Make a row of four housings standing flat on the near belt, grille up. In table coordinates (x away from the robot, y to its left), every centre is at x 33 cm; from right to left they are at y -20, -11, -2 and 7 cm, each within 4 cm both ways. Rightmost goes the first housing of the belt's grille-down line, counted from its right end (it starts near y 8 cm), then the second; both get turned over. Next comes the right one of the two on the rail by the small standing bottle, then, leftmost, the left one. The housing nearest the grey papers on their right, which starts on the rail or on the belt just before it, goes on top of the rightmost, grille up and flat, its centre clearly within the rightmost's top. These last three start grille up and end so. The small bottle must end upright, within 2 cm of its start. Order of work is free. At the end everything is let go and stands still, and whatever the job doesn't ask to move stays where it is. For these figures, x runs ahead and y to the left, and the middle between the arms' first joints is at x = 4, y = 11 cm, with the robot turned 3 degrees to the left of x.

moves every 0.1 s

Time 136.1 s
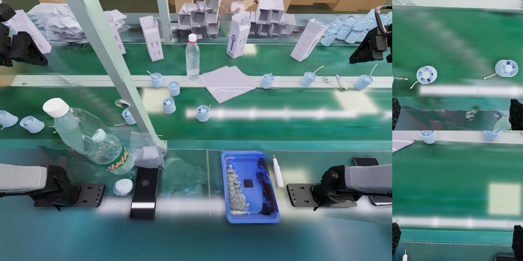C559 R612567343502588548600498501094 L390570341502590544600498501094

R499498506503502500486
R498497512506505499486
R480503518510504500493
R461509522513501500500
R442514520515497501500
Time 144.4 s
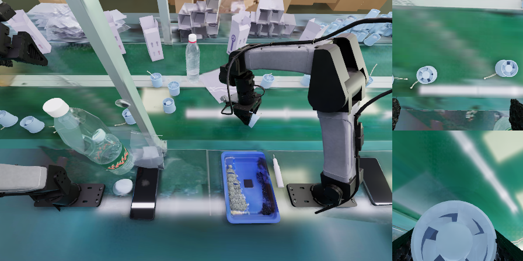C559 R555634342533591475562499578050 L390570341502590544600498501094

R530487469483500488490
R529487469483500489490
R528487469483500489490
R521498478488500492490
R515508488493500496490
R510511494496500498490
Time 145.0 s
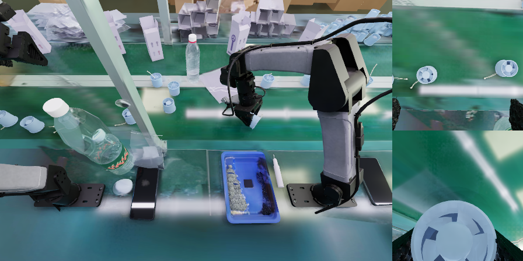C559 R556636341533591474562499578050 L390570341502590544600498501094

R505512499498500500490
R507507495497500498490
R510503490494500497490
R513500486492500495490
R514499485492500495490
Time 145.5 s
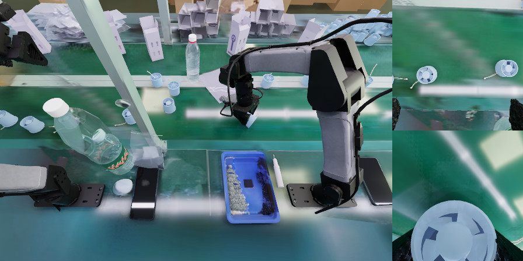C559 R554639344530593479562498578050 L390570341502590544600498501094

R515499484491500495490
R515498484491500495490
R514498484492500495490
R513498485492501495490
R510498487493501495490
R506498490495500497490
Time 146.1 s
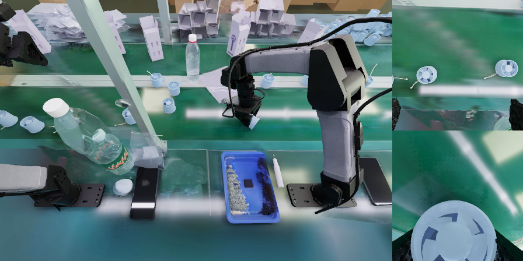C559 R557639342533591475562499578050 L390570341502590544600498501094

R504497492496500498490
R502497494497500499490
R501497496
R500497497
R499498499
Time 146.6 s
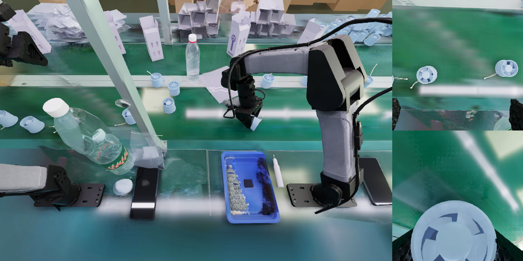C559 R558639341535590472562500578050 L390570341502590544600498501094

R499498500
R499498501
R499499501
R498499501
R499499502
R499499502
R499499501
R499499501
R499499501
R499499501501500500532
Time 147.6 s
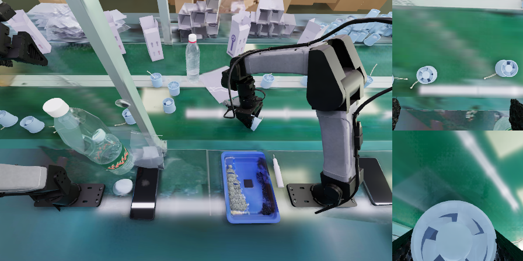C559 R558639340535589472562501579052 L390570341502590544600498501094

R499498501501500500532
R497496503502500501526
R495494504502500502500
R483493518513499514500
R470492533523498526500
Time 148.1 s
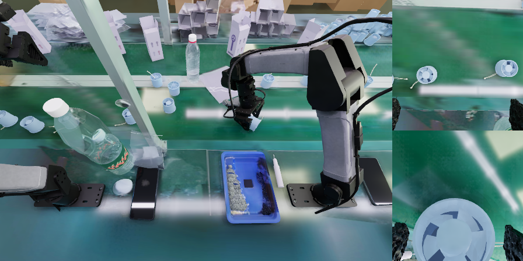C559 R557639341532591474562501579080 L390570341502590544600498501094

R467483536534498538500
R468473539541498546500
R470466538545497550500
R467463542548496552500
R467462542550495552500
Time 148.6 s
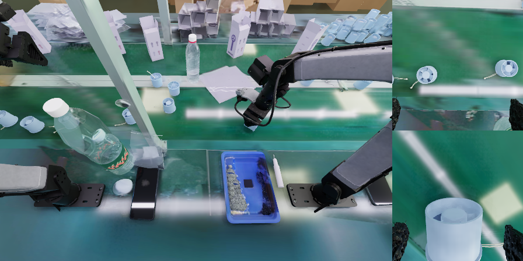C559 R556633342487599510562501578080 L390570341502590544600498501094

R468457541552494552500
R472451540554493551500
R475442538556493550500
R480441531555493547500
R486441524555493544500
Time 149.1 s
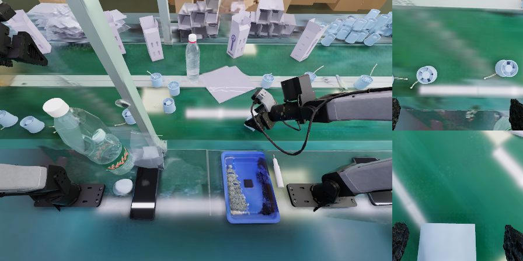C559 R556633345448573543562498578080 L390570341502590544600498501094

R491450515548494539500
R495458508543496535500
R498474502532497528500
R500489496522498521500
R498482499519498517500
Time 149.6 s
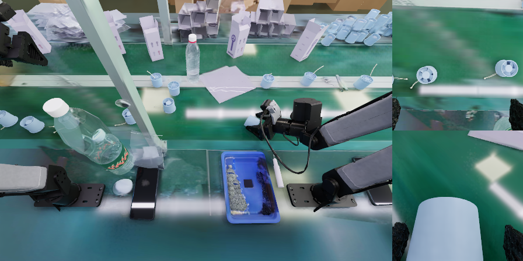C559 R558639342435554554563500577080 L390570341502590544600498501094

R493467507520498514500
R488451518523498512500
R490458515519498510500
R494482504508498506500
R496501496499498503500
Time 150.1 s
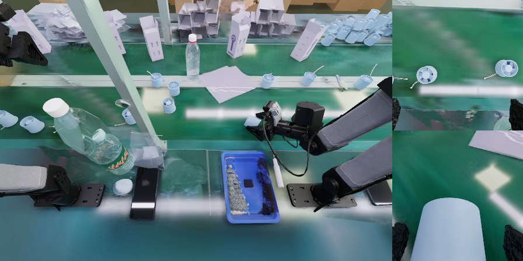C559 R557637342431546556563499578080 L390570341502590544600498501094

R498502496
R498499498
R498493501503500503500
R498492502504500503500
R498491502504500503500
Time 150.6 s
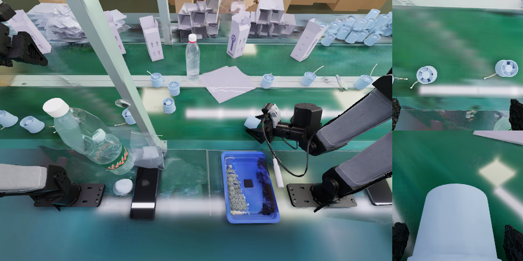C559 R557640341431549554563502578080 L390570341502590544600498501094

R497491502504500503500
R497490503505499503500
R497489505506499503500
R497489505506499502500
R498491505505500502500
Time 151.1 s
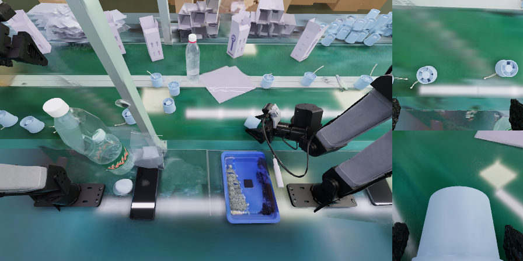C559 R557639341430547554562503578080 L390570341502590544600498501094

R499493503503500501500
R500496502
R500498501
hold
hold
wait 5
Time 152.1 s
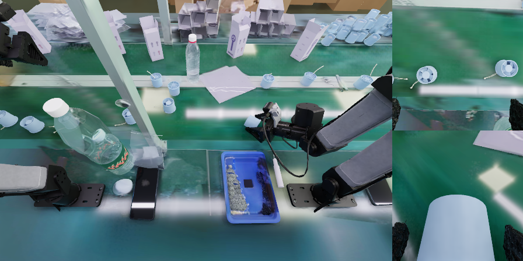C559 R556637341430545555562501578080 L390570341502590544600498501094

hold
hold
hold
hold
R500501500500500500460
R500501500500500500460
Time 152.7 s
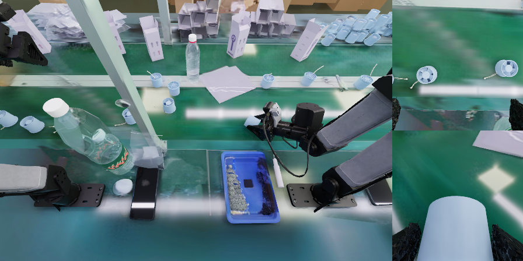C559 R556637341430545555562501578061 L390570341502590544600498501094

R500501500500500500460
R500501500500500500460
R500501500500500500460
R500501500500500500460
R503502490492500497490
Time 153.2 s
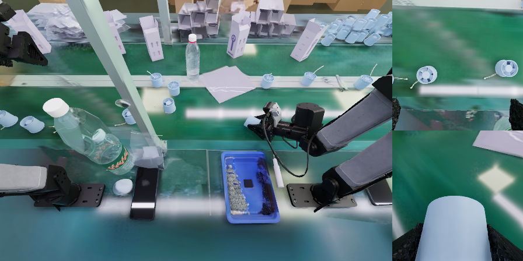C559 R557637341430545555562501578050 L390570341502590544600498501094

R506502481484499495490
R515504476478502488490
R523509475474505482490
R528518474470507474490
R533525473467509468490
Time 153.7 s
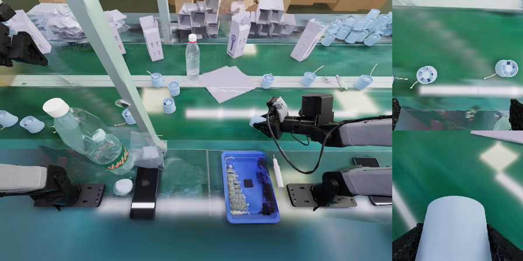C559 R561632338439562549567507574050 L390570341502590544600498501094

R536521472464509463490
R537511471464508461490
R539499469462507460490
R543496466458507459490
R546496460453508458490
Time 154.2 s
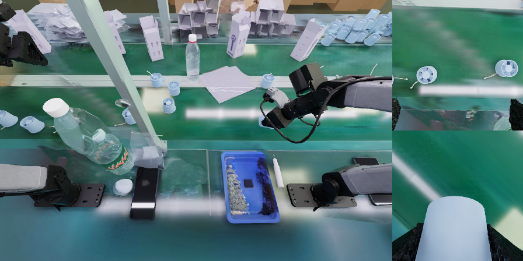C559 R570629338474594524576504565050 L390570341502590544600498501094

R547493456450508458490
R544490458449508460490
R541487460450508462490
R535488467454507466490
R531489472458506470490
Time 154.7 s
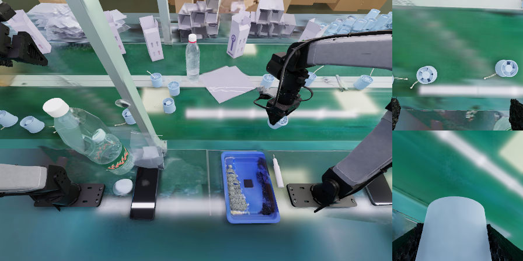C559 R578628336507598480583505555050 L390570341502590544600498501094

R525496479467504477490
R521501485475503482490
R520501480480502486490
R519500477483501488490
R517495476485500490490
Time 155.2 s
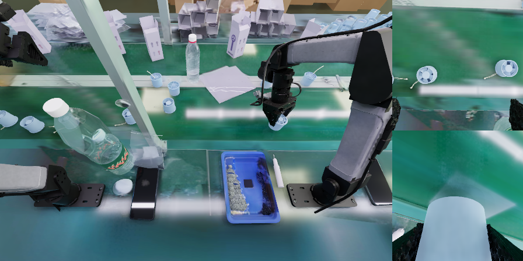C559 R580632337518590460586505550050 L390570341502590544600498501094

R515493477486499490490
R515492477486499491490
R515492477486499491490
R511503488492499493490
R507513498498499495490
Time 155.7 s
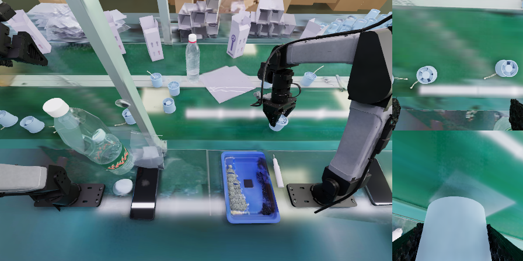C559 R581633337520589459586504550050 L390570341502590544600498501094

R504516503501499496490
R502516507503500497490
R504512501500500497490
R505508495498499496490
R506505491496499496490
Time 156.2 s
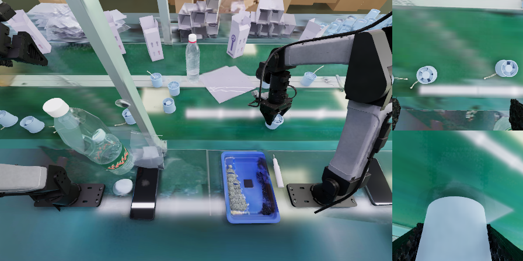C559 R580637342518592466586502550050 L390570341502590544600498501094

R507504489495499495490
R507503489494499495490
R507502488494499495490
R506502488494500496490
R505499489495500497490
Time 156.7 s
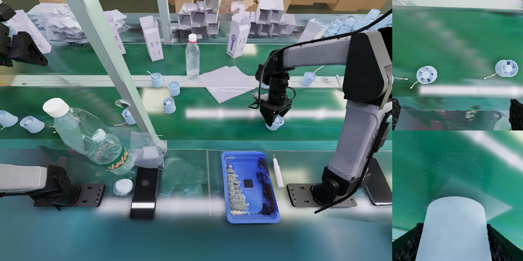C559 R581639341520591465586500551050 L390570341502590544600498501094

R504498492496500498490
R503498492496500498490
R502498493497500499490
R501498495
R501498497
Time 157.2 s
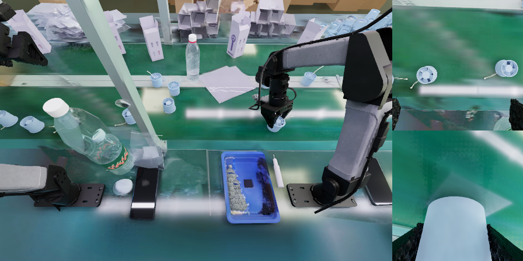C559 R582638339522590462586500550050 L390570341502590544600498501094

hold
hold
hold
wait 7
R499499501500500500532
R499498501500500500532
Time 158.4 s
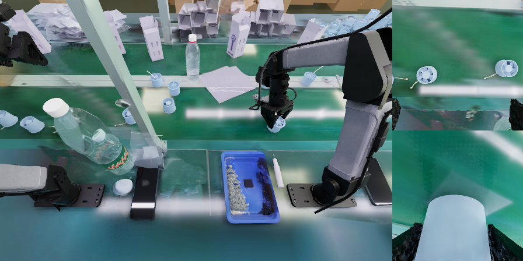C559 R582638339522589461586500550067 L390570341502590544600498501094

R502490494497500499526
R504481487493500498500
R500461491495500499500
R495442500500500501500
R477437524518498510500
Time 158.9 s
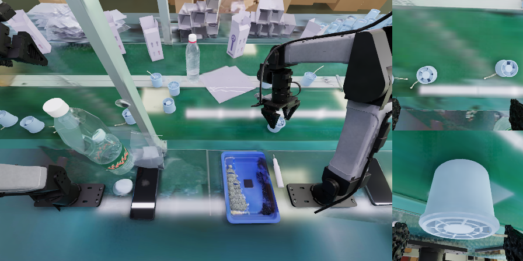C559 R583632336524586455586502550080 L390570341502590544600498501094

R462439540533497519500
R443447538541494524500
R427456539545492529500
R411468541545492531500
R403477541543493532500
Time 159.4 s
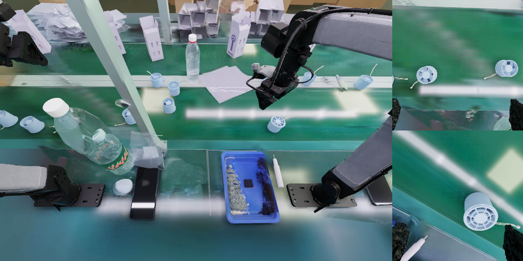C559 R563611345501600501580498560080 L390570341502590544600498501094

R396483543540494532500
R392483544538494533500
R389479544537494535500
R388474543537494537500
R387472541535494538500
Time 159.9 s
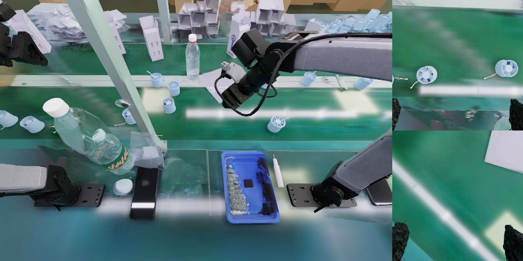C559 R529612349472591532572498569080 L390570341502590544600498501094

R386471540534494538500
R387473539533494539500
R390474535533493539500
R400473530533493540500
R406469527533493541500
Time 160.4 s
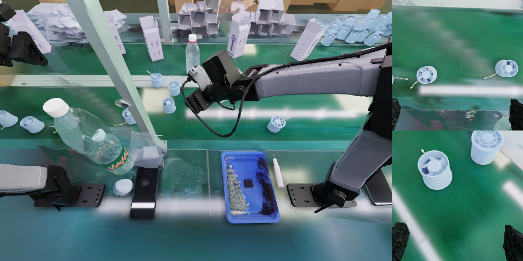C559 R494617355442566547563500577080 L390570341502590544600498501094

R426474523529494538500
R442479518526494534500
R463484513520496526500
R475486510516497520500
R480478507513497517500
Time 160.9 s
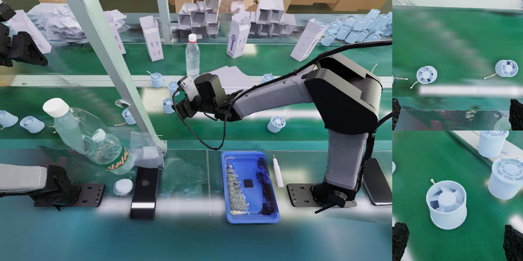C559 R482625358430549553561500580080 L390570341502590544600498501094

R481472506512497516500
R482471505511497514500
R484474504510497513500
R490493499504497505500
R496511495500497499500
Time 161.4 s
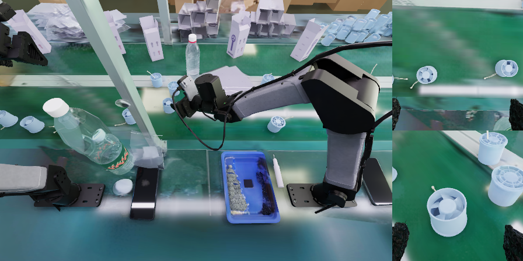C559 R481624359429545554560500580080 L390570341502590544600498501094

R496510496
R495507497
R493500498502498502500
R492495499503498503500
R491493500504498504500
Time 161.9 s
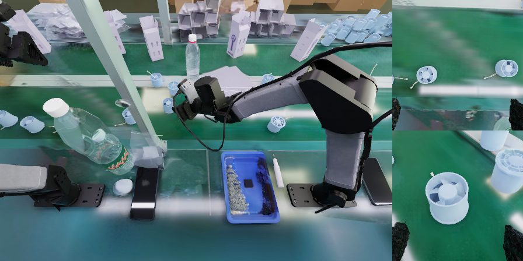C559 R483628358431550552560500580080 L390570341502590544600498501094

R491492500504498504500
R492491501504498505500
R493488503504499505500
R494487504504500505500
R496489504503500504500
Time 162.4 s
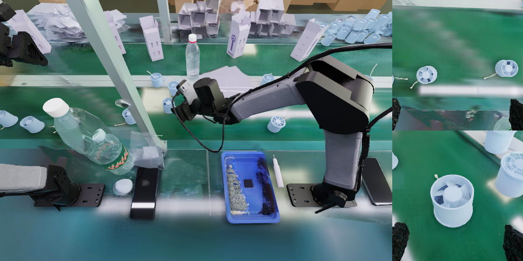C559 R481627357429548552559500581080 L390570341502590544600498501094

R497492503502500503500
R499496502
R500498501
hold
hold
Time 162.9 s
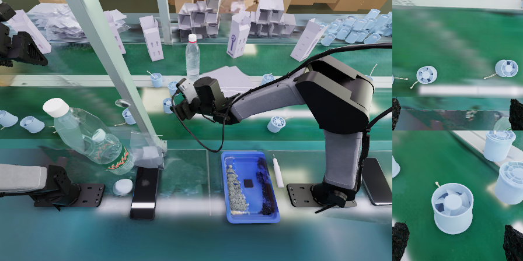C559 R480626358428545552558500581080 L390570341502590544600498501094

hold
R497502502
R493504503
R481513510
R470519517
R467520518
R472519516
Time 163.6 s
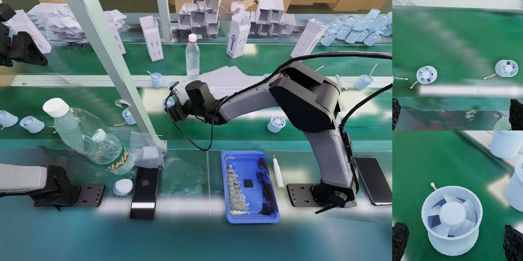C559 R473635362428546552558500581080 L390570341502590544600498501094

R481512511
R486505509
R492500506
R494498504
R496499502
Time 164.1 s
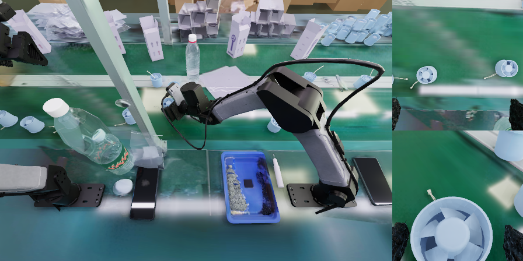C559 R469637365427544552558500581080 L390570341502590544600498501094

R498500501
R498501501
R498501501
R499502501
R500504500
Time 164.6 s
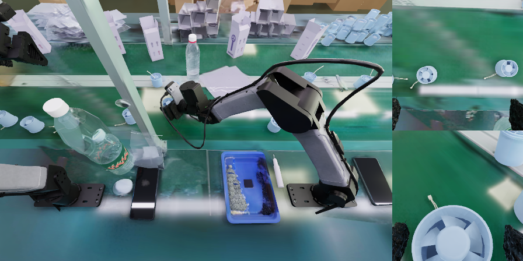C559 R468636366427544552558500582080 L390570341502590544600498501094

R501505499
R501504499
R501502500
hold
hold
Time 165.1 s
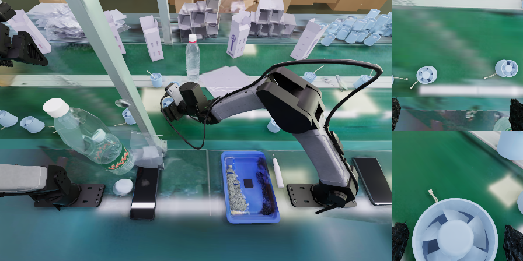C559 R468637365428546551558500582080 L390570341502590544600498501094

hold
hold
R500499501500501500460 L500500500500500500486
R500499501500501500460 L500500500500500500486
R500499501500500500460 L500500500500500500492
R500500500500500500460
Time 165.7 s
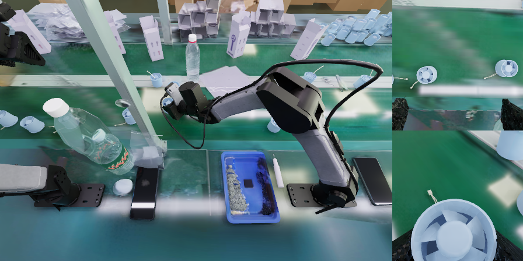C559 R468637365428546551558500582050 L390570341502590544600498501080

R500499500500500501460
R500499500500500501460
R503500497498499498490 L501499505502500500500
R506501493497498496490 L502498510504500501500
R528505478487494482490 L511499522508504501500
R551508462478490469490 L520500533511507501500
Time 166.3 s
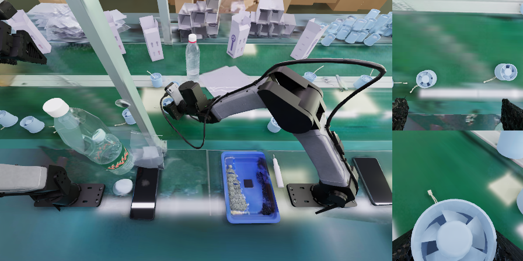C559 R468637365428547551558500582050 L391570343502589546600498500080

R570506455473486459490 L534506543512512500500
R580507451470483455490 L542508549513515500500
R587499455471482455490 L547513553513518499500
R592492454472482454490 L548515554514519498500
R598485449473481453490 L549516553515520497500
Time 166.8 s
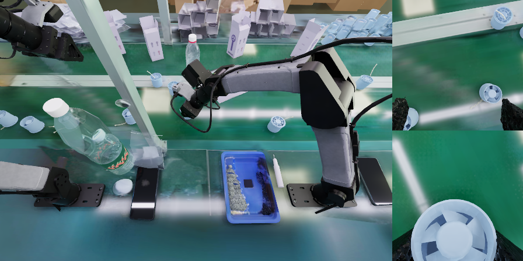C559 R489636354455586523545499589051 L406576357512584553598499479080

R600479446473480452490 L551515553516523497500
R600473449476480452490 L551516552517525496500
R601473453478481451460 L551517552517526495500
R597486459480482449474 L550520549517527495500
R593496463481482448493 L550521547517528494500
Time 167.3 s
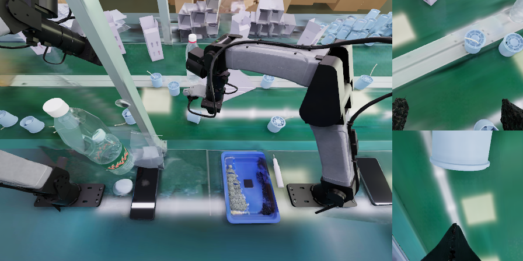C559 R517626343505600499525499597000 L424589376532576557588499452080

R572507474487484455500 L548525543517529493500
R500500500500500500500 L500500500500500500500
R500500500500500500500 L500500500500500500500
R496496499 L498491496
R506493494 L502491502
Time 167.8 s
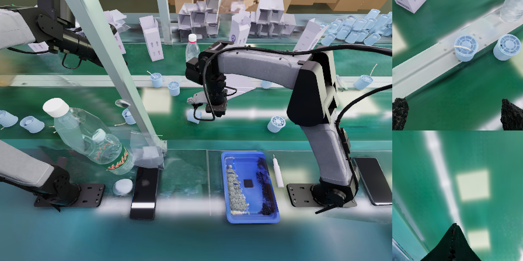C559 R523630343519598498521497598000 L429595381538574555583499444080

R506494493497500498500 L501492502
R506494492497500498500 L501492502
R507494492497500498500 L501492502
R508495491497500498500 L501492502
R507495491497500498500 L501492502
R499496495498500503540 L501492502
